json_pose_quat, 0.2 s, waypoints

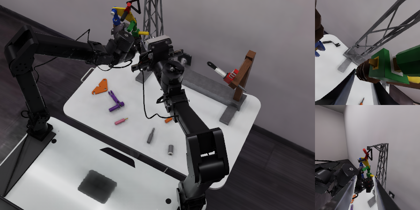R 312 20 405, 61 78 13, 79 -62 2, 39. L 419 119 235, 87 -4 -50, 32 -73 61, 36. Camera -399 -397 1233, 51 27 -82, 48 -88 0
{"right": {"position": [0.312, 0.020, 0.405], "rotation": [0.324, -0.590, -0.293, -0.680], "gripper": 0.039}, "left": {"position": [0.419, 0.119, 0.235], "rotation": [0.200, 0.808, 0.311, 0.459], "gripper": 0.036}}

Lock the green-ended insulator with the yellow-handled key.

{"right": {"position": [0.313, 0.020, 0.404], "gripper": 0.040}, "left": {"position": [0.417, 0.118, 0.230], "rotation": [0.196, 0.814, 0.308, 0.452], "gripper": 0.032}}
